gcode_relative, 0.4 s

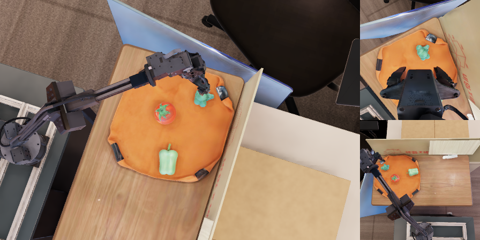R 367 260 153, 11 4 -99, 90 -42 8, 52. Camera 440 -31 1293, -7 17 -98, 95 31 -1

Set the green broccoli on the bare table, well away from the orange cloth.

G91 G1 X19.8 Y8.8 Z-46.4 A-0.5 B4.0 C13.0 S51.8
